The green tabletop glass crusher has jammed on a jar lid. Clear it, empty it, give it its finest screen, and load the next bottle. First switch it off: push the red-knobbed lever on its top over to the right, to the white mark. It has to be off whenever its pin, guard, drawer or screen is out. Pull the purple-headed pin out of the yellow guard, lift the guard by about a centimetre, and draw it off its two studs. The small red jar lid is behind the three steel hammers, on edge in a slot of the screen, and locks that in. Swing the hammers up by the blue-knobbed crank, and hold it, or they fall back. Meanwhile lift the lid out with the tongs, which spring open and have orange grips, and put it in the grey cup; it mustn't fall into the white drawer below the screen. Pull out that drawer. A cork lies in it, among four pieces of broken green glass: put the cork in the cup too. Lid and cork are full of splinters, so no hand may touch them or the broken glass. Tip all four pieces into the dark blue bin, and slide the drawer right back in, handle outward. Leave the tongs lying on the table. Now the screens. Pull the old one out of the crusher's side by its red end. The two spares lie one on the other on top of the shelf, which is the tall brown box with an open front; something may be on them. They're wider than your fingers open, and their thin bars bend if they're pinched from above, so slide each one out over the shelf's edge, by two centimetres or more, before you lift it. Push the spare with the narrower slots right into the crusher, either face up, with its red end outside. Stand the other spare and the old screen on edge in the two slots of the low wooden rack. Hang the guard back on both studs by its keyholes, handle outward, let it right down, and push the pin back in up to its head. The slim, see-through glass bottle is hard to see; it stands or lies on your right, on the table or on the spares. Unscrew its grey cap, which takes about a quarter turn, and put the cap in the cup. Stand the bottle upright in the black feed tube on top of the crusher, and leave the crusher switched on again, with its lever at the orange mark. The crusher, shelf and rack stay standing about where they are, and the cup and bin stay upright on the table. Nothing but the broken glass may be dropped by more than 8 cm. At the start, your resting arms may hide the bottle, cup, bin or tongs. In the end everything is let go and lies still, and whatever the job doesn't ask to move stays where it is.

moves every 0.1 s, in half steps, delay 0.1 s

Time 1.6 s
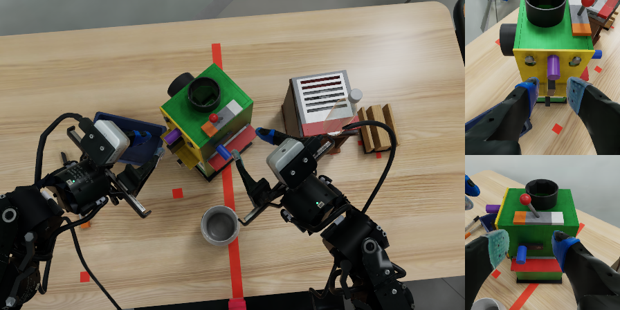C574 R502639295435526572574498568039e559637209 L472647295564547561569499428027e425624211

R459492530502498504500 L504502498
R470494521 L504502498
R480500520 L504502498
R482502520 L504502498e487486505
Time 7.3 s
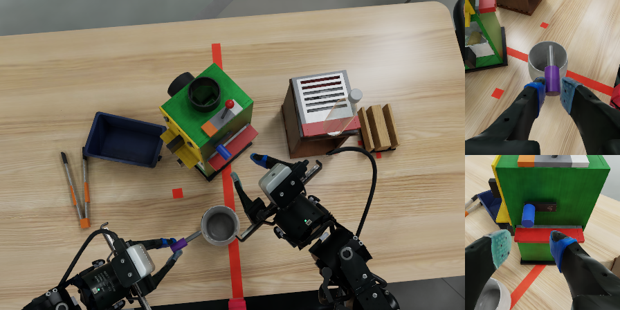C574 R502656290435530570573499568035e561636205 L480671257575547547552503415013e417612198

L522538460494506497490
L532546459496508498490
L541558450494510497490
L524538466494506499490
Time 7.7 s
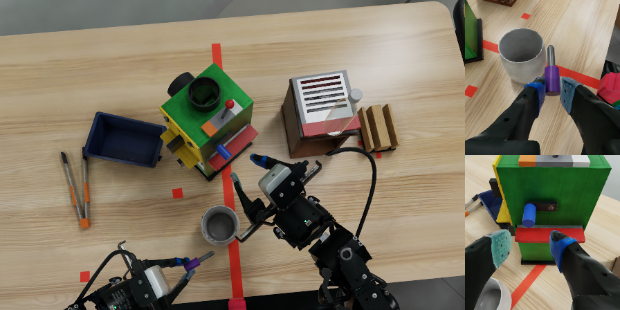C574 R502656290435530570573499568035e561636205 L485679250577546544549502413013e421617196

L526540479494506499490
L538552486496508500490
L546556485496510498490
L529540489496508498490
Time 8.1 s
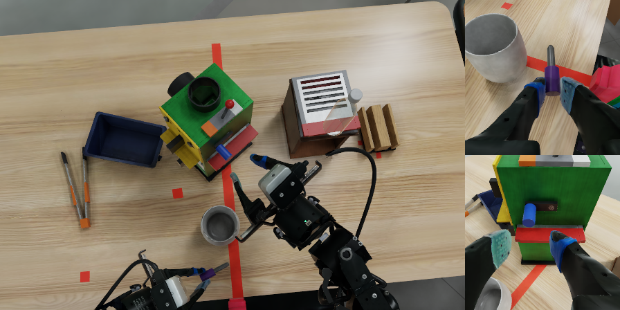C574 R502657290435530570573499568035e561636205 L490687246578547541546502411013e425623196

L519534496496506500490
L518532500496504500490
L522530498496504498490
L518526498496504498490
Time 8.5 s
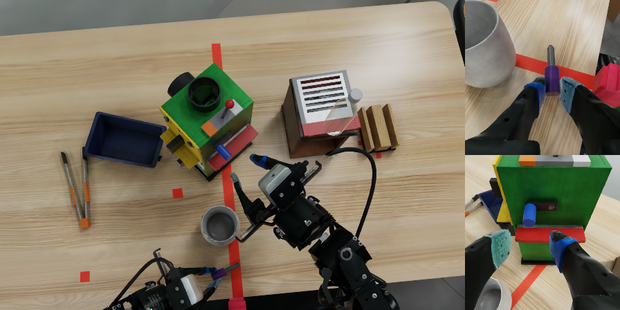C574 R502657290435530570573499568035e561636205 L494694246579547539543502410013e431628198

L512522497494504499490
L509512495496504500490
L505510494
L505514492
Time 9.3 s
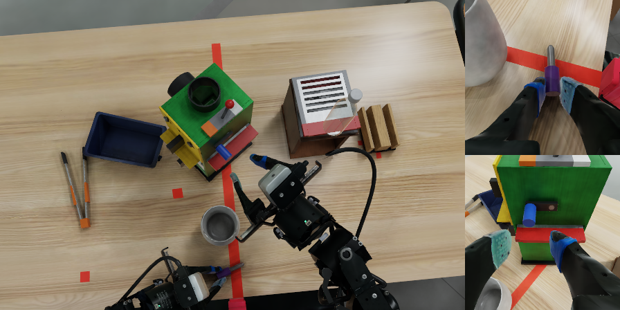C574 R502657290435530570573499568035e561636205 L497700247580547538542502409013e435632201

L503504494496502498524
L501502492496502500519
L503502492
L503502492
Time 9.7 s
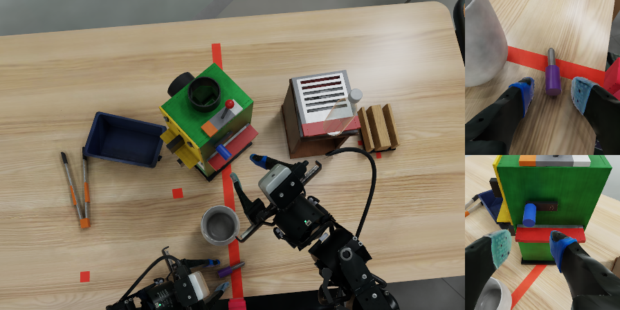C574 R502657290435530570573499568035e561636205 L497701247580546538542502409036e436633202

L501504492
L501502492
L503502494
L500502496
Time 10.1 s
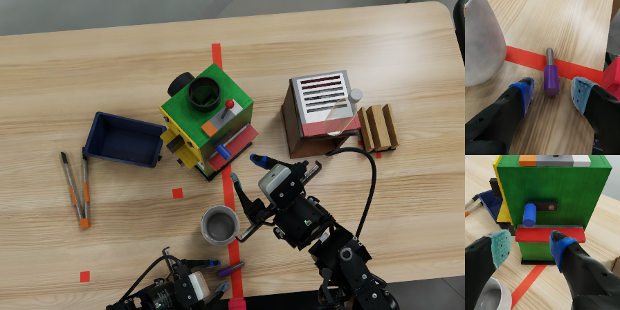C574 R502657290435530570573499568035e561636205 L497701247580546537542501409036e436633202

hold
hold
hold
L494470495
L487440493
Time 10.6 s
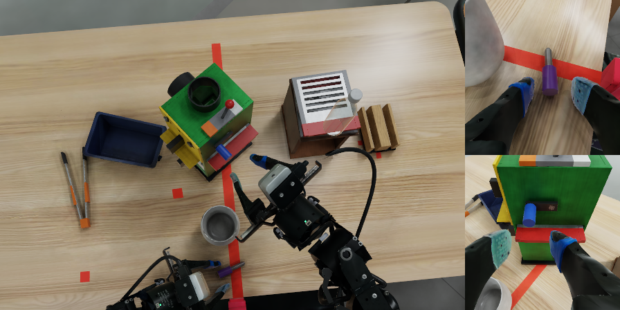C574 R502657290435530570573499568035e561636205 L497701246580547536541500409036e435632201

L465422504500484498500
L449420523500470498500
L444422551502472500500
L450422573502478500500
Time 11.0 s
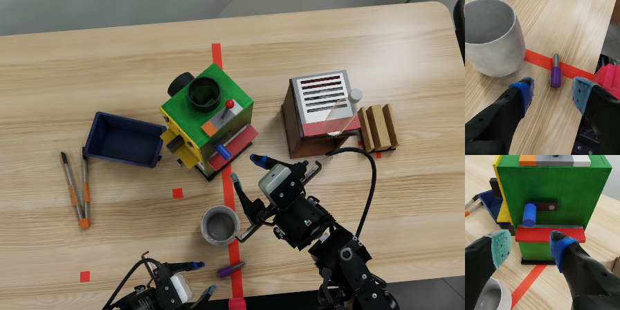C574 R502657290435530570573499568035e561636205 L491690246576549542550498413036e427625196

L456422594504482498500
L460424598506486501500
L461424607506486501500
L463426607506488501500
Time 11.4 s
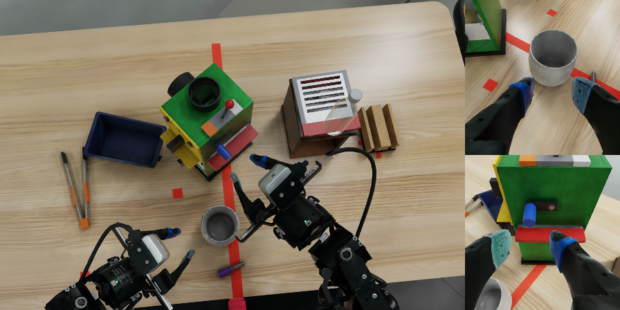C574 R502657290435530570573499568035e561636205 L480676263568552552562497421036e421618198

L470436593508492501500
L476444580508494499500e503508526
L476452572504494498500
L482464552504494498500
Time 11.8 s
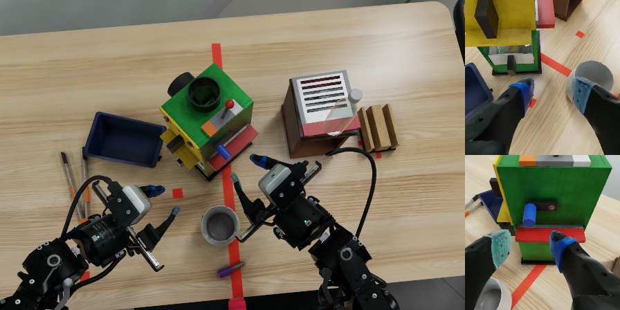C574 R502657290435530570573499568035e561636205 L476667277566552555565499424036e420618203

L485468551504494498500
L487470549
L486466557504494498500
L485470547504494498500
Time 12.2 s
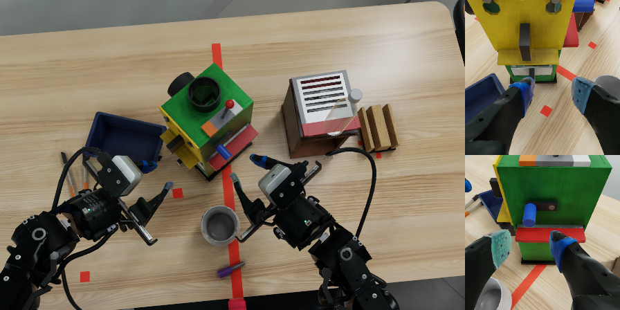C574 R502657290435530570573499568035e561636205 L473661287564552557567499426036e421620208

L493476533504496498500
L499490526
L510498523e502500520
L510502519e502500518
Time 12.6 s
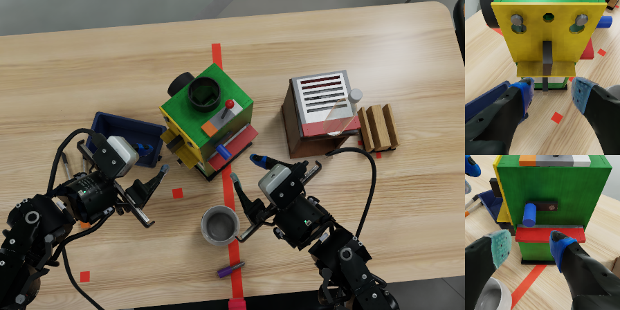C574 R502657290435530570573499568035e561636205 L472659293563551558568500427036e422621212

L508502517
L506500519
L508500517
L506502517
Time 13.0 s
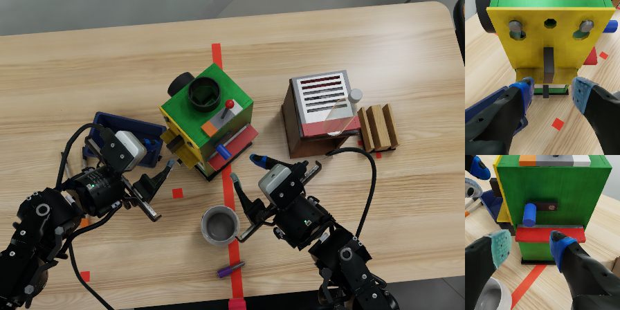C574 R502657290435530570573499568035e561636205 L474660295563551558568499427036e423621215

L505500513
L501496510
L499494508
L499494508
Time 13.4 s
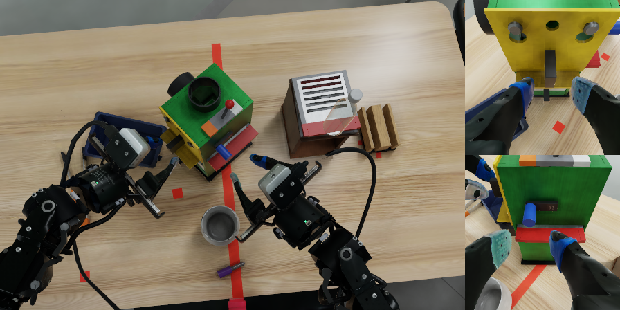C574 R502657289435530570573499568035e561636205 L475661296563551558568499427036e424622216

L499494506
L499494506
L499494506
L500496504
L500496502
hold
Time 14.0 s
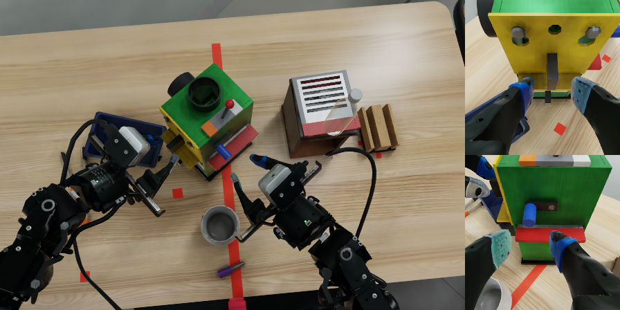C574 R502657289435530570573499568035e561636205 L475660297563551559568500427036e424622216

hold
hold
L507506507
L515512514
L518514518
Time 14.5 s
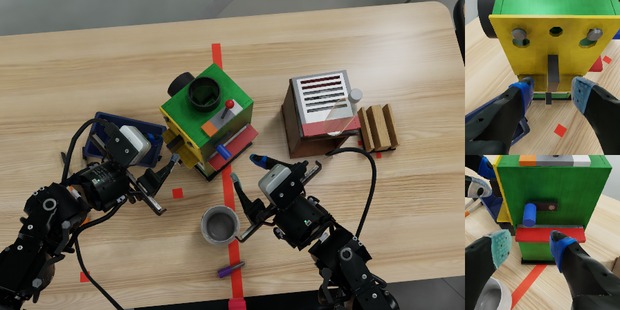C574 R502657289435530570573499568035e561636205 L475661298563550559569500427036e425623217

L518514516
L511508511
L504504504500500500464
L498502502500500500464
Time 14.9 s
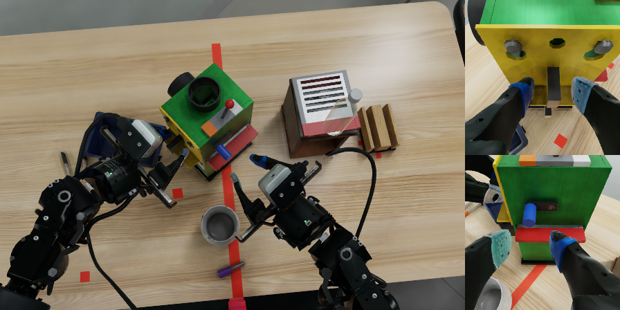C574 R502657289435530570573499568035e561636205 L478663300563550559569499427029e427625219

L500502500500500500478
L498500502500498500491
L498500502500498500491
L498500502500498500491
L496494498
L492488495
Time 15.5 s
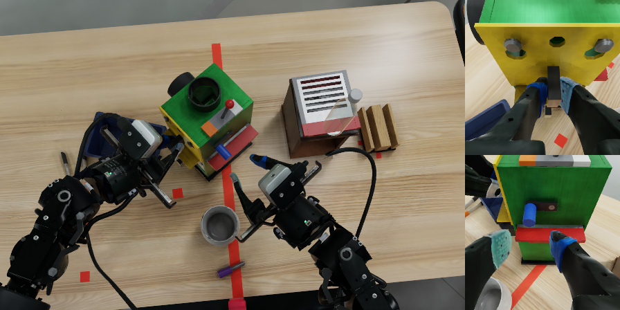C574 R502657289435530570573499568035e561636205 L478663300563550559569499427010e427625219

L492486495e484484498
L494486495e484484500
L492488497
L494488495
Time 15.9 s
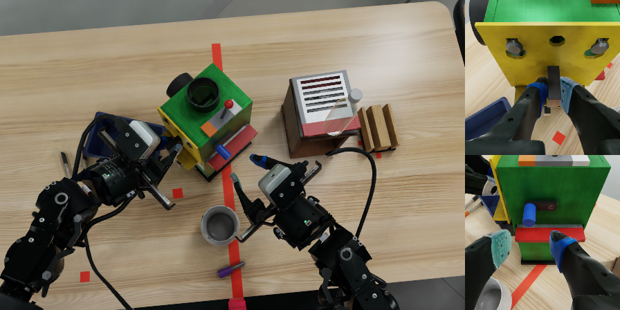C574 R502657289435530570573499568035e561636205 L478661299563550559569499428010e425623219

L492488495
L493490493
L491490493
L493492493
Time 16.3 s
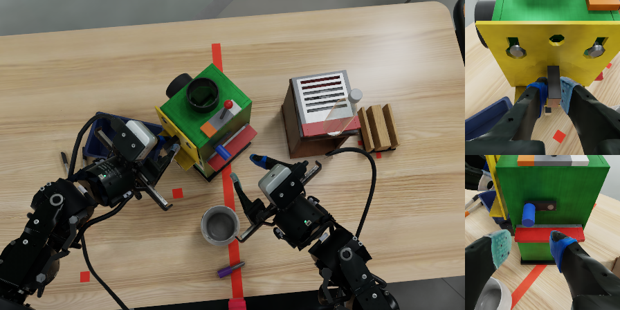C574 R502657289435530570573499568035e561636205 L477660299562550560569499428010e424622218

L497494494
L498496496
L502496496
L502498496
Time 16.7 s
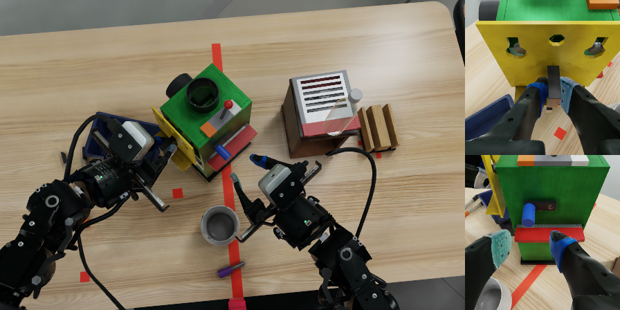C574 R502657289435530570573499568035e561636205 L476659298562551560570500428010e423621218

L502498496
L502498496
hold
hold
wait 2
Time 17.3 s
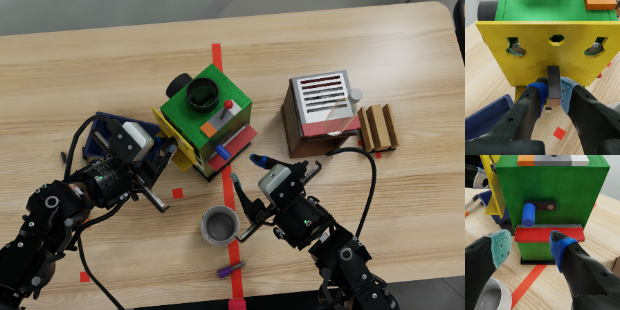C574 R502657289435530570573499568035e561636205 L476659298562550560569500428010e423621217

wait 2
L489502489504500498491
L478506478508498497491
L479518454
L491524435
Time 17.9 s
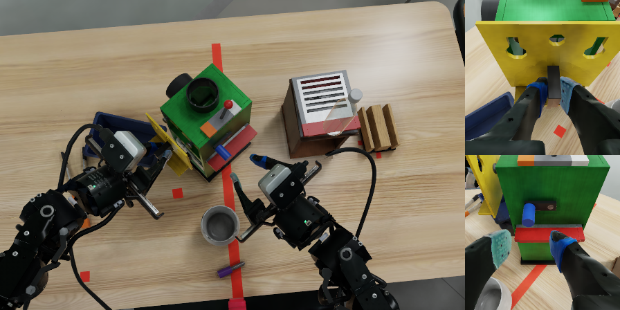C574 R502657289435530570573499568035e561636205 L474659296563547561569501428010e422620215

L499516454
L501518454
L498520445502496500491
L498532427
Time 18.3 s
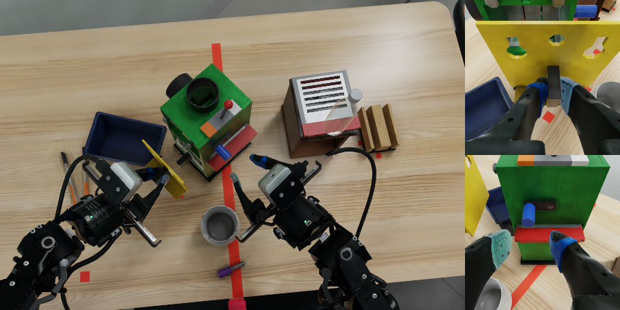C574 R502657289435530570573499568035e561636205 L473662285563546563570501429010e419617207

L501522452
L505524454
L504532444
L508544426
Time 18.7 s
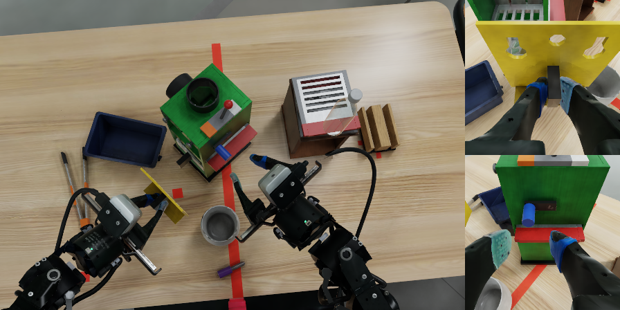C574 R502657289435530570573499568035e561636205 L473667275562546564571502430010e418614202

L505530452
L506532458
L509542453500498502491
L513556437
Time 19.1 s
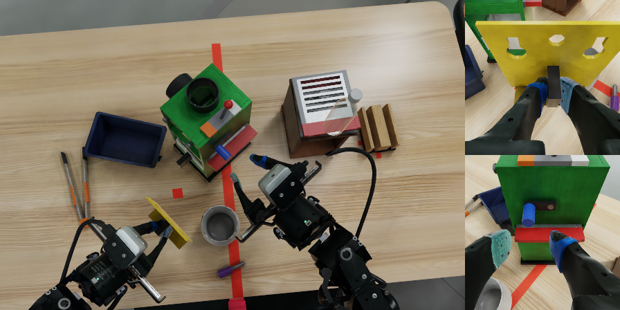C574 R502657289435530570573499568035e561636205 L474672265562546564571503429010e418613198

L511540457
L510540463
L512546459500496500491
L517556450
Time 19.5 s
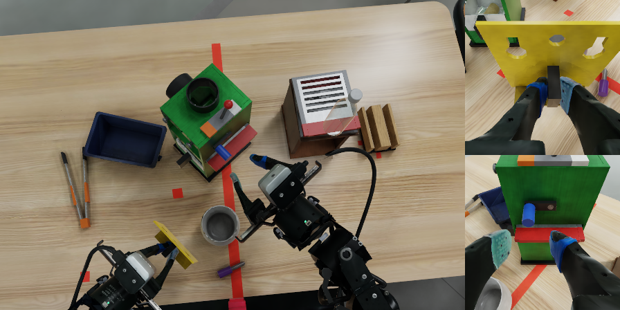C574 R502657289435530570573499568035e561636205 L476680257562546564571502430010e420616195

L512544461
L509536475
L506534481
L506534481
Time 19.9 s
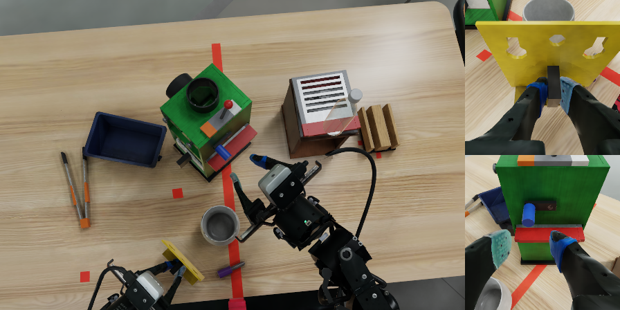C574 R502657289435530570573499568035e561636205 L478688251561546564572501430010e424620193

L503528486
L503520492
L504516496
L502514500e515512495
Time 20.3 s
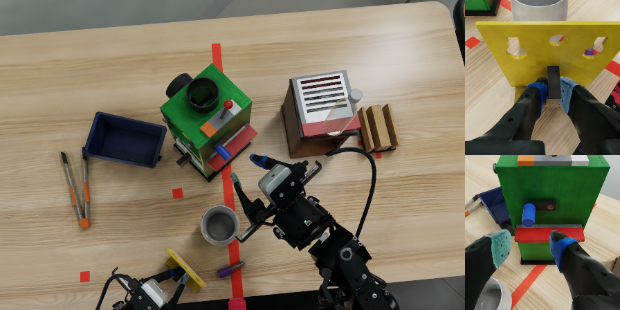C574 R502657289435530570573499568035e561636205 L479692248561547564572501431010e427622192

L502516502
L500518502
L500518498
L502510502500500500521
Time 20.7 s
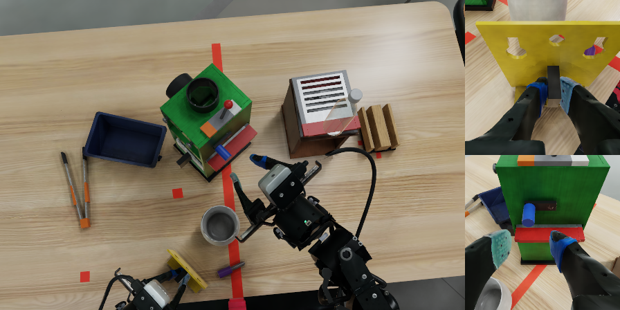C574 R502657289435530570573499568035e561636205 L479695248561547564572501431010e429624192

L502504504502500500521
L502502502500500500517
hold
hold
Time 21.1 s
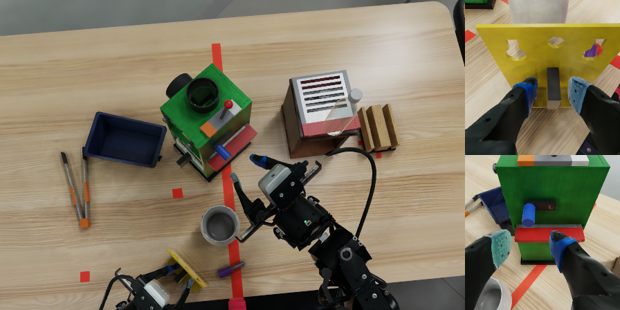C574 R502657289435530570573499568035e561636205 L479696248561547564572501431030e429625192

hold
hold
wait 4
L484486482
L466474464
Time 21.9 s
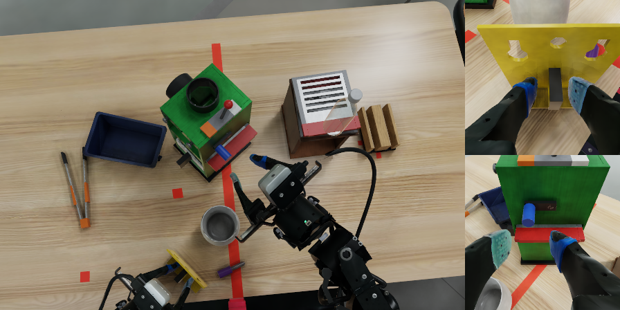C574 R502657289435530570573499568035e561636205 L479695248561547564572501431030e428624192

L442472474500502502500
L434476499
L436478515500502502500
L443482528500502502493
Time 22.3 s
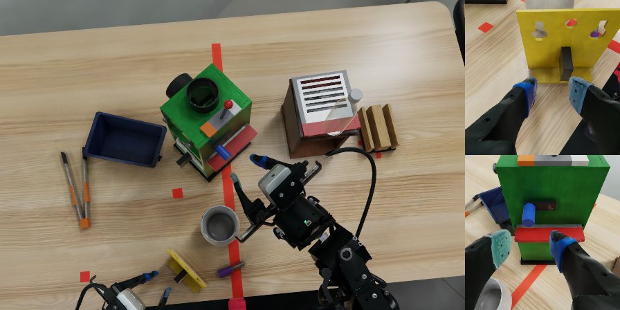C574 R502657289435530570573499568035e561636205 L470692244561548563571501430030e423618191

L445484545500502502493
L442484558
L455486566
L470486571
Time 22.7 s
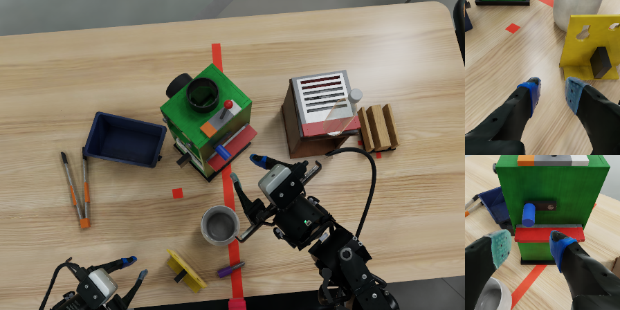C574 R502657289435530570573499568035e561636205 L459688253562549561570500429024e420615195

L478484576502500502500
L494488576
L510490577
L520488576500500500500
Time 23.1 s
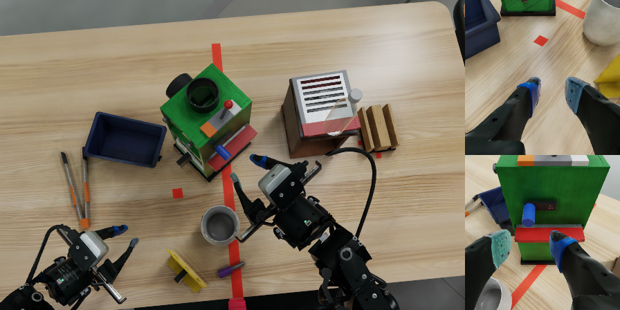C574 R502657289435530570573499568035e561636205 L456687266562550561570501429024e420618201

L527490573
L533490572
L539492566
L542494565
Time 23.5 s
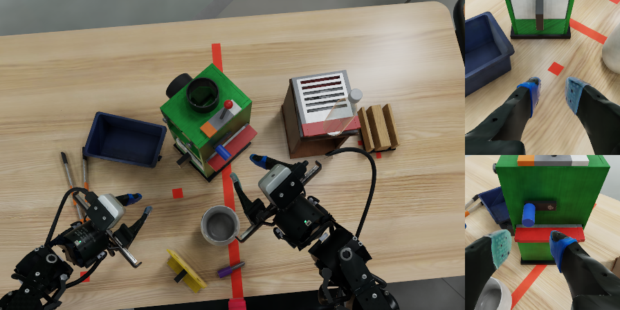C574 R502657289435530570573499568035e561636205 L461685279561551561570501429024e424623207

L544496561
L545498553
L527498531
L520504524
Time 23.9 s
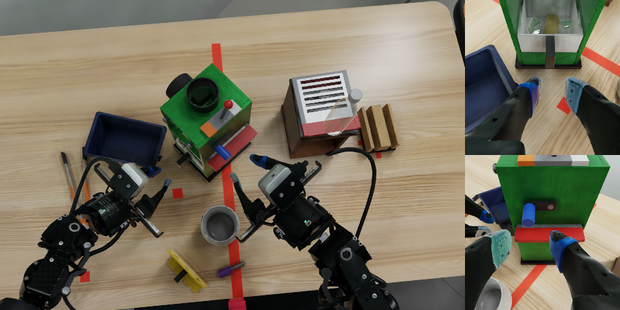C574 R502657289435530570573499568035e561636205 L471684292561549562570501429024e430628215

L520512522e513502531
L526510525e515502534
L514506518
L508508515
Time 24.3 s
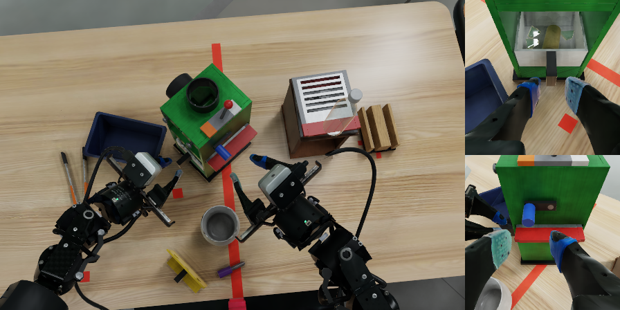C574 R502657289435530570573499568035e561636205 L475686296562550561570501429024e432629220

L509510511
L511510509
L509508509
L507508511
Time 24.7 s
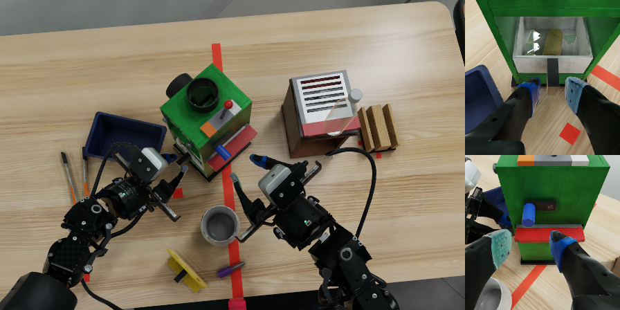C574 R502657289435530570573499568034e561636205 L476687298562550561570500429024e434630223

L509508511
L505506509
L502502502500502502477
L500502500500502502477
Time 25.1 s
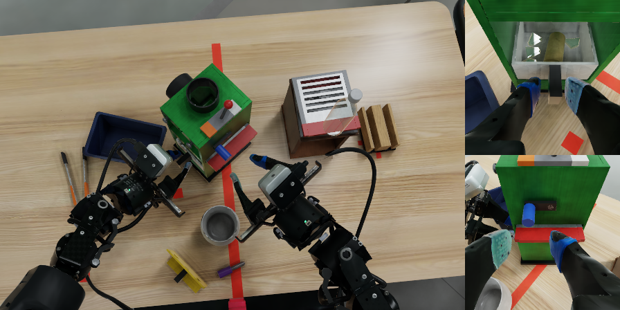C574 R502657289435530570573499568034e561636205 L478688300561550561570500429017e437631225

L500500500500500500489
L498500502500500500491
L498502500500500500491
L498500500500500500491
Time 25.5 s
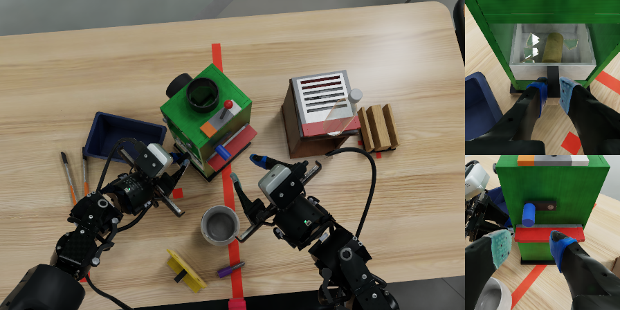C574 R502657289435530570573499568034e561636205 L478688300562550561570500428010e437631225

hold
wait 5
L489488489
L478474480
L465470466
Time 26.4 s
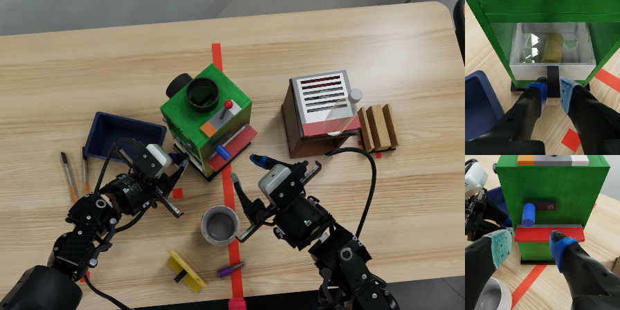C574 R502657289435530570573499568034e561636205 L477688298561551560570501428010e435630224

L466466464
L458476457
L453484453
L469490469
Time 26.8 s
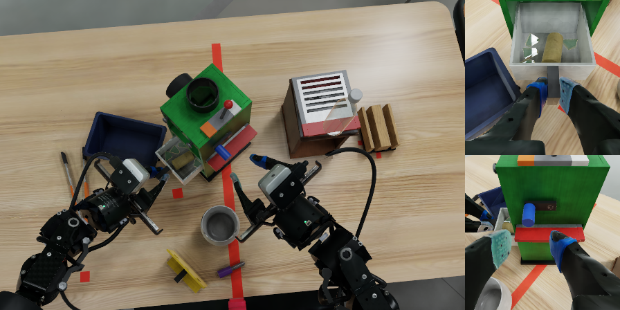C574 R502657289435530570573499568034e561636205 L470684292561551560569501428010e428626217

L469488469
L462480460
L460486462
L487456454500498498491
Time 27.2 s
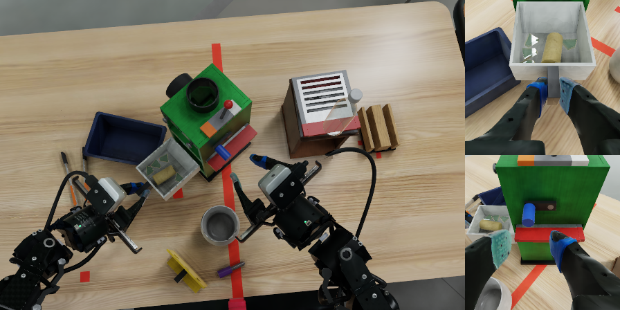C574 R502657289435530570573499568034e561636205 L462682284561551560570501428010e422621211

L512416447503498494491e452422459
L514462447e471450471
L515528455502502498491
L514564457
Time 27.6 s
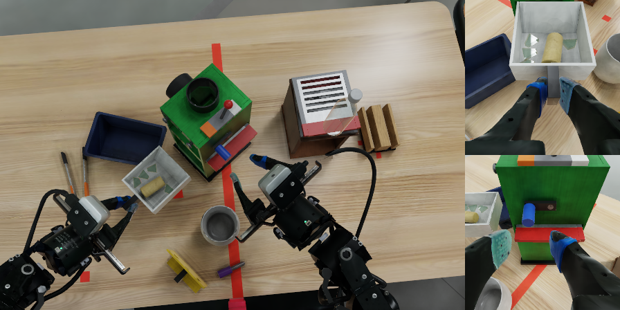C574 R502657289435530570573499568034e561636205 L460674275560549563571503430010e416612204

L502566476
L499562492
L500558498
L500532502
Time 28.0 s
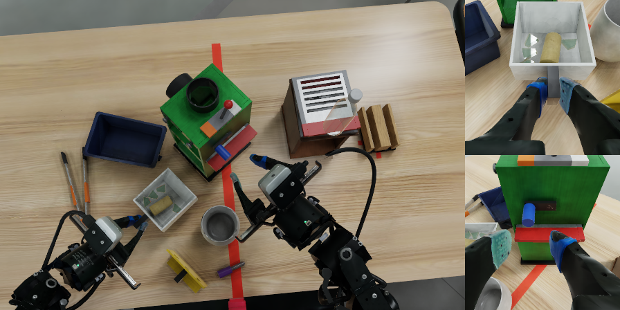C574 R502657289435530570573499568034e561636205 L461687270560551562571502429010e420619204

L500524504
L500524504
L502528502
L502522502
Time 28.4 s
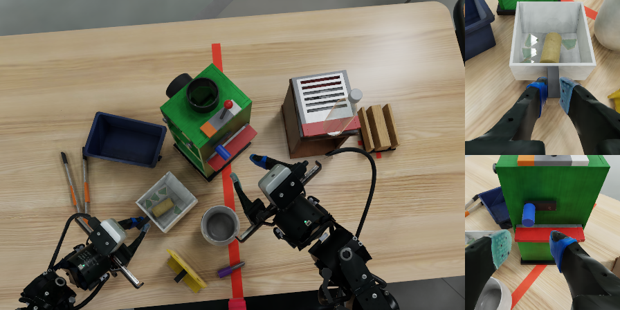C574 R502657289435530570573499568034e561636205 L460694270560551562571502430010e424623206

L502510504
L502508502
L504508502
L504512502
